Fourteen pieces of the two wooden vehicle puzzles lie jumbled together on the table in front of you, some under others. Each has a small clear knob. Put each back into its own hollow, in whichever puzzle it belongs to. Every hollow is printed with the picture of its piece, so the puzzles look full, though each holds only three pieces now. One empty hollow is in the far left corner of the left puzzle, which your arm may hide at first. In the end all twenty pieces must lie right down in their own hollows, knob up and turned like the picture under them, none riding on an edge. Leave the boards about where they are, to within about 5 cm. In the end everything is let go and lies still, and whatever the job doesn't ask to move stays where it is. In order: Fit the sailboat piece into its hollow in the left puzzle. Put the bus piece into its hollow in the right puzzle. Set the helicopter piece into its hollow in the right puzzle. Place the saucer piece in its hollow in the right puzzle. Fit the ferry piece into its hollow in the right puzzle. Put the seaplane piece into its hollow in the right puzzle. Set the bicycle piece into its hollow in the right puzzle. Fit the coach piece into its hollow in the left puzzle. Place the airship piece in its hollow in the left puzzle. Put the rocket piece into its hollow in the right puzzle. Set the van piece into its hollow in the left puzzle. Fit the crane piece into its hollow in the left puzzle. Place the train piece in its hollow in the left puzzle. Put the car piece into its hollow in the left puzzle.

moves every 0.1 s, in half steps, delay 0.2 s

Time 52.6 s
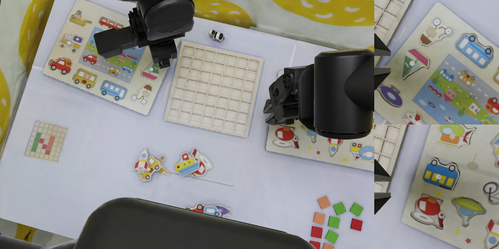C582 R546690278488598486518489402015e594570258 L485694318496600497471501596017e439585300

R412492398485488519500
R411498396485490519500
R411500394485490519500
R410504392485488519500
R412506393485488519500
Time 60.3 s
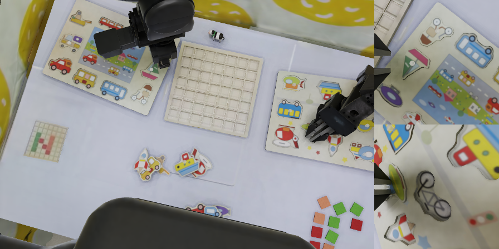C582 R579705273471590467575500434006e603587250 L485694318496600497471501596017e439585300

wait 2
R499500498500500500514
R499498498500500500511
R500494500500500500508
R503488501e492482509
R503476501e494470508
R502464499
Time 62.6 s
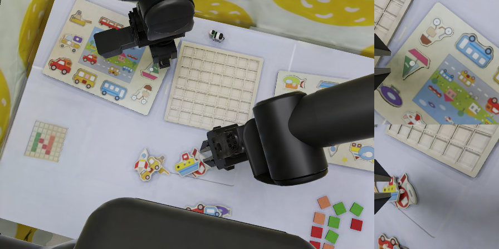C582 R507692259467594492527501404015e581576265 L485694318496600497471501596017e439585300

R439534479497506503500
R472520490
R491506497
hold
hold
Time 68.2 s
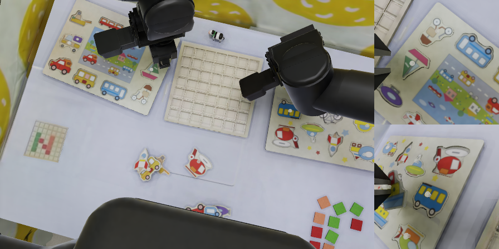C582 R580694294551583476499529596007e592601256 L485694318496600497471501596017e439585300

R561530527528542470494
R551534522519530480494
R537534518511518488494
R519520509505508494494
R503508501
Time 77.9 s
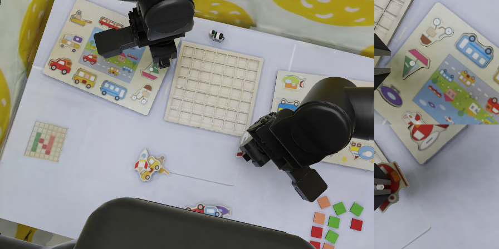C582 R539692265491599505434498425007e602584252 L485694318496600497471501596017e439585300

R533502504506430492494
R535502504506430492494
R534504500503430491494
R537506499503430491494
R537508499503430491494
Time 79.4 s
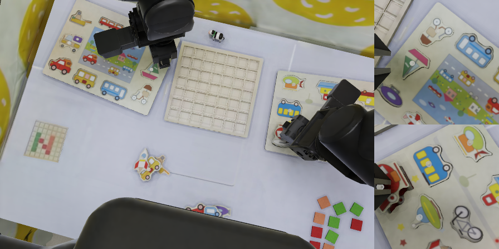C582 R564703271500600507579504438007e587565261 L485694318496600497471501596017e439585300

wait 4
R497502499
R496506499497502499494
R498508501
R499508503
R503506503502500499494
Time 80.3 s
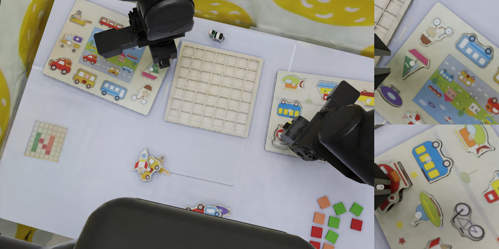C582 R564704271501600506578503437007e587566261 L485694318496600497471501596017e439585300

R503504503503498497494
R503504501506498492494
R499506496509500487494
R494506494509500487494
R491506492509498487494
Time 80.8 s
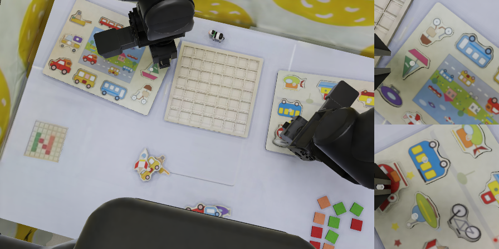C582 R565705272506599511578502437007e585568263 L485694318496600497471501596017e439585300

R494504494504498492494
R494504494
hold
hold
R499500498500500500514
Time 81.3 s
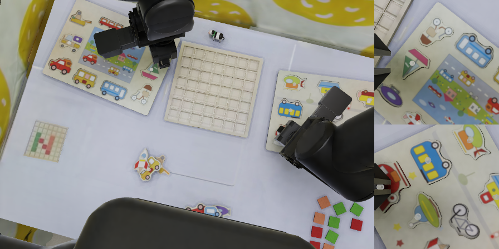C582 R564706271512598514578500438007e582571265 L485694318496600497471501596017e439585300

R499498498500500500511
R497494499500500500508
R500488500
R501474502
R501464502
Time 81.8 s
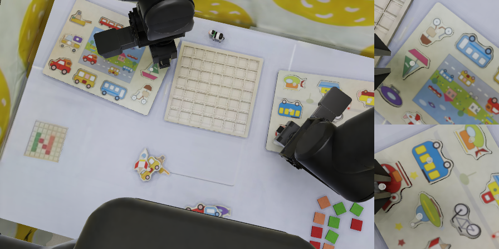C582 R564705271512598514579500438016e582570265 L485694318496600497471501596017e439585300

R486458488499500503500
R469454474497502503500
R442452447488502510500
R419452429484502515500
R410462419480504517500
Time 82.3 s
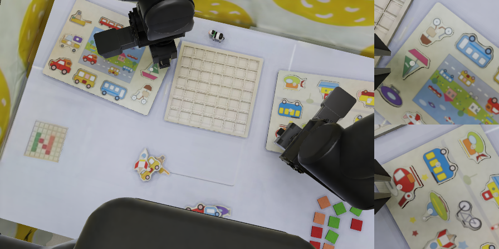C582 R558695265509599510578499437016e583564263 L485694318496600497471501596017e439585300

R406472418477504520500
R403484417475504520500e520532498
R404490414475504520500e518548503
R403498411475504520500
R405502410473504521500
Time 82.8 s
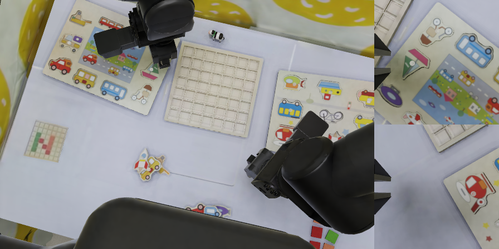C582 R536689244493599489575498434016e585567262 L485694318496600497471501596017e439585300

R405512410474504518500
R406518414474504518500
R412528420478502515500
R424534429481502512500
R445536446488502508500e485590492
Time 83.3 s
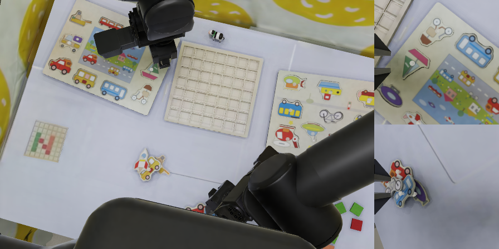C582 R513692223477592469573495432016e582585264 L485694318496600497471501596017e439585300

R463534463493502504500e495578485
R481520479
R491506492
hold
hold
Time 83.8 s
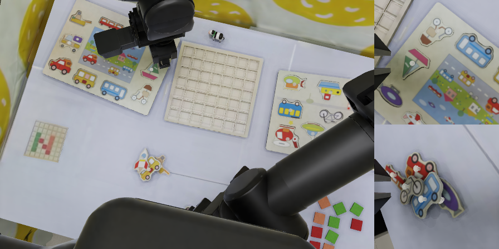C582 R505699215473589463573493432016e579600264 L485694318496600497471501596017e439585300

hold
R506518506500496500500
R513536509501492502500
R514534506
R511522501e516524485
R504512499e522526483
R501508497
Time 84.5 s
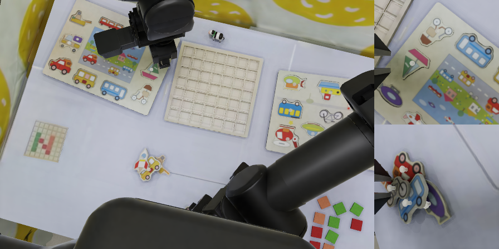C582 R506704216474589463576495435016e579601263 L485694318496600497471501596017e439585300

R500502500500502500484
R500500500500502500484
R500500500500500500491
R500500500500500500494
R500500500500500500494
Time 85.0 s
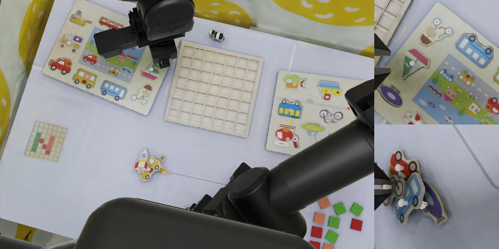C582 R506705216474589463575494434006e581603262 L485694318496600497471501596017e439585300

R500500500500500500494
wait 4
R500492500
R500482500
R500466500
R501454502e522484495
R515448514496508495494e540476488
R529448525491518490494
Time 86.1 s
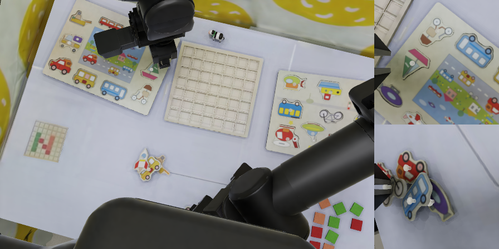C582 R507699216475589462575494434006e584601261 L485694318496600497471501596017e439585300

R544452541485538479494
R553456550478554471494
R551464551477560465494
R548472554480560462494
R543478550482558462494
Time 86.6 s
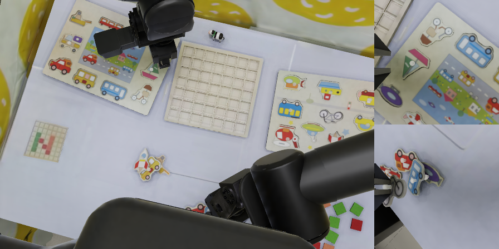C582 R519688223480587455543467416006e595596255 L485694318496600497471501596017e439585300

R543482550482560462494
R541486546483560459494e498498501
R543488545485560459494e491486511
R546490548486558456494
R549492550488558454494
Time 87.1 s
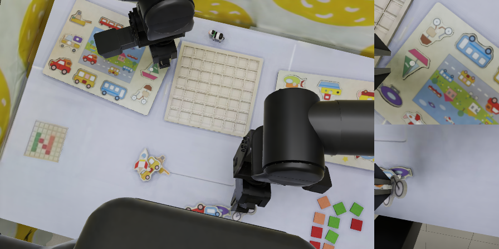C582 R529684232486585449486447416006e598597253 L485694318496600497471501596017e439585300

R548496546489558451494
R554498546491558450494e477432528
R556500545492558448494e475426527
R562500546495556445494
R559502542497556444494
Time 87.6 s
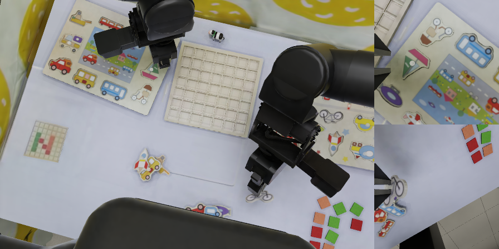C582 R541681243493583444423460450006e593586258 L485694318496600497471501596017e439585300

R559502540498556446494
R558502539500554446494
R559504536502554445494
R557502535504554444494
R557502535506554444494e508472491
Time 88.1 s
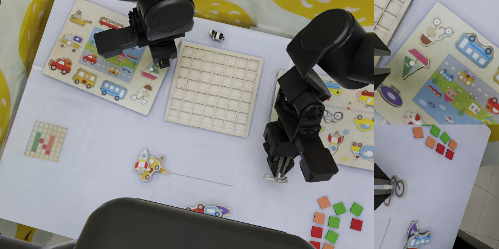C582 R552681252503582443400503498006e588573262 L485694318496600497471501596017e439585300

R552502532508552445494e513478488
R547504529509554449494
R545504530513554448494
R547506531515554447494
R547506529517552447494e499494498
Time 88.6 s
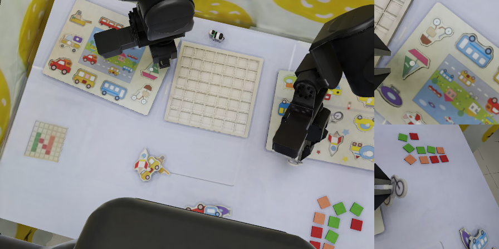C582 R565683261515582445425546547006e587567261 L485694318496600497471501596017e439585300

R547508529517552447494e502506499
R538512528521552452494
R540516529524550451494
R543520531526550450494
R544522533527550452494e495548510
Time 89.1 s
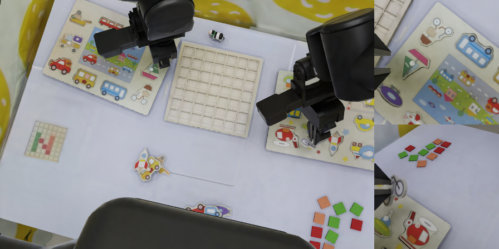C582 R577686270529581449483556581006e584567263 L485694318496600497471501596017e439585300

R544528534531550453494e504568507
R539538532534550456494
R539548532530544461494
R539554532527538466494
R532554523518526478494
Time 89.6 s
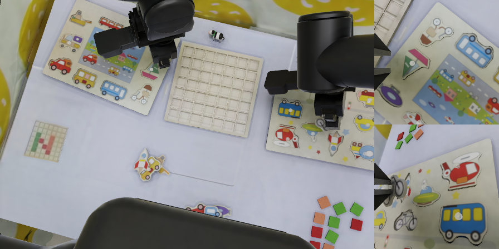C582 R589693280542580457540526588006e581580265 L485694318496600497471501596017e439585300

R521552514509514489494e494568494
R513530507505506494494e500540494
R501512496
hold
hold
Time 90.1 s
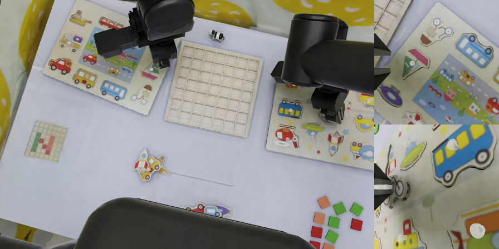C582 R594702284546579459553512584006e579594265 L485694318496600497471501596017e439585300

hold
R501502497501500502494
R503506495
R503508497
R500508500
R501506504504500501494
R502504506
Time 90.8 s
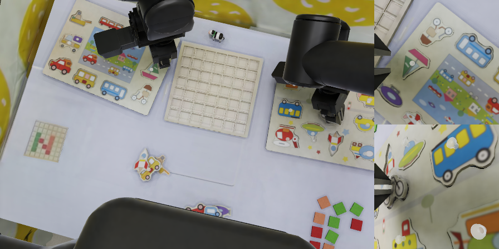C582 R595703283545579459553512584006e580594265 L485694318496600497471501596017e439585300

R500504500508500500494
R499504496514500498494
R496506493516500499494
R494506494516500499494
R496504493508500500494
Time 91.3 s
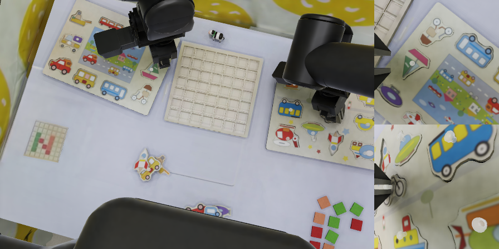C582 R595704284547582469553502585006e583595263 L485694318496600497471501596017e439585300

R494502495
R497502499
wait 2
R499500498500500500514 L507486475499506498500
R499500498500500500511 L516470449497512497500
R499494498500500500508 L528464414490530488500
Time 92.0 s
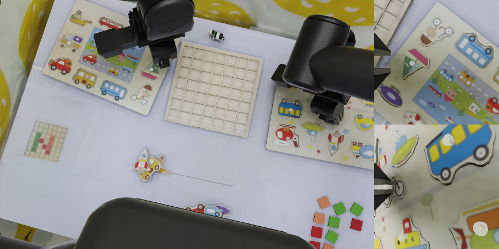C582 R595705284547583472553499585007e586596261 L485694317496600498472501596017e438585300

R499488498 L534464395488544483500
R500476500e499468509 L537472382487552479500
R501466502e499456509 L539478383488554476500
R515454502 L537486382488556474500
R523452493 L535488382490556474500
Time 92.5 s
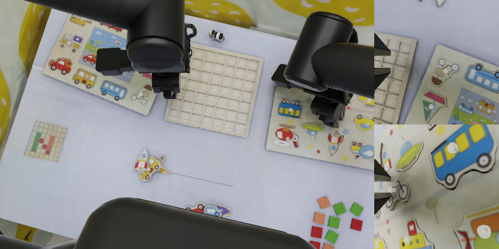C582 R594701283547583471553499585015e587592261 L493687291508599488510512599017e433581300

R531460484 L531494384491554471500
R530468482 L531498384493554471500
R519482488e504464499 L528504380495554470500
R509494495e488470508 L527508377495554470500
R506496506 L526512375496552468500
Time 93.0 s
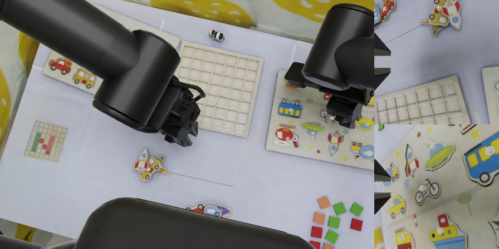C582 R599693279546584471554500584015e591584260 L504685264525593475559506581017e432583300

R505496503 L527514377498550467500
L526522375498548467500
L526526375500546466500
Re488486508 L522534382501540470500
Re486484509 L521538391501534477500
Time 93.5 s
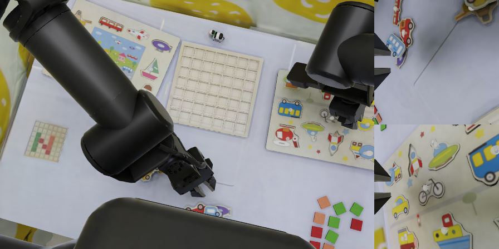C582 R600692280547583471553499585015e590581261 L512688238538585463585484551017e440590300

R506498505 L513542421502520485500e533576479
R505498503 L508540445500510492500e510574478
L501524470
L501510489
hold
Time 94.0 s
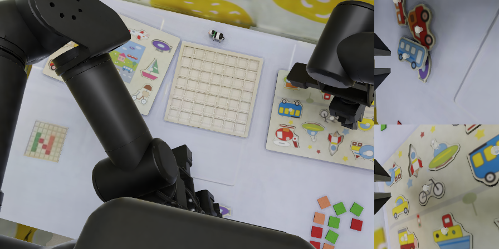C582 R600692280547583471553499585015e588579262 L517697217544578456589469532017e451605296

hold
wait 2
L497510503508498504500
L497518509513496507500
L498518501509498503500
L500520500507498502500e490532488
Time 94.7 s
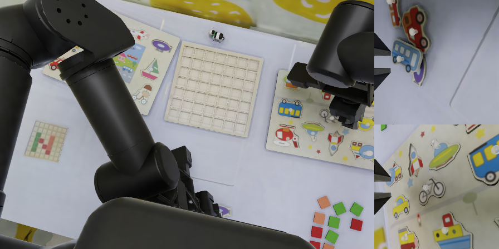C582 R600692280547583472553499585015e588579262 L516700219542582460590470532017e451608295

L500520500e482532489
L502516499
L505510503
L503508501
L500504500500500500483
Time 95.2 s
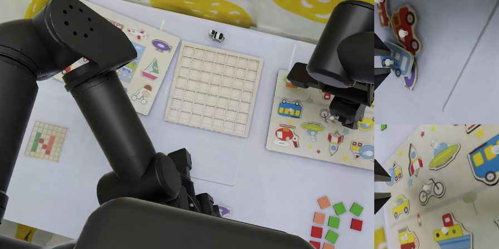C582 R600692280547583472553499585015e588579262 L517704219541583463590469532017e452612293

L499500498500500500483
L499500498500500500491
L499500498498500501495
L499500498498500501495
L498500501500500500495
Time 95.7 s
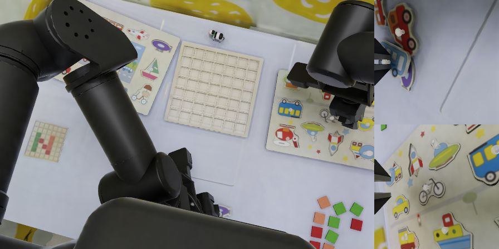C582 R600692280547583472553499585015e588579262 L517704219541583463590469532006e452612293

hold
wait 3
L500480500
L500460500
L491448518493496504495
L476446537488492508495
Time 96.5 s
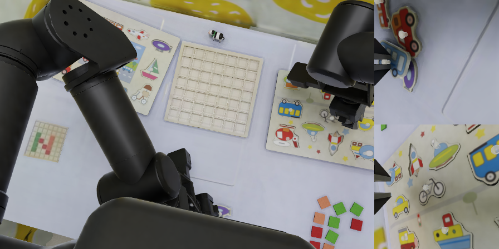C582 R600692280547583472553499585015e588579262 L516701218541584463590470532006e448610294

L457450566477476522495
L442452577465466536495e377446509
L445460586465458542495
L449470587467454544495
L453478579471452549495
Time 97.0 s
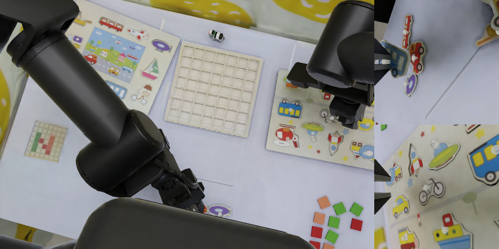C582 R600692280547583472553499585015e588579262 L503689231528582450584504554006e431600297

L455484577474450552495
L459486571481450552495
L461490571486450555495
L464490566488450556495
L467492563492450555495
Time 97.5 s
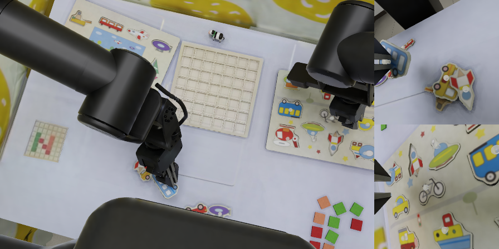C582 R600692280547583472553499585015e588579262 L489685247513579440539552576006e421594296

L468496558496448556495
L470498558499448557495
L471500555501448556495
L468502554505448555495
L465504551509446556495
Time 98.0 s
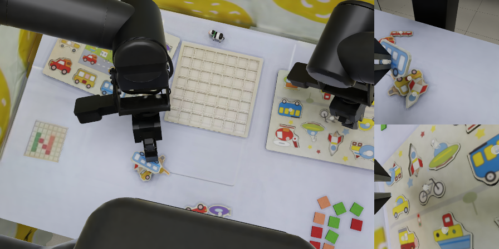C582 R600692280547583472553499585015e588579262 L480684260501579439472559576006e426591298

L465506551511446557495
L465508551515446556495
L463508549517446555495
L462506545519446555495
L464508545523446554495
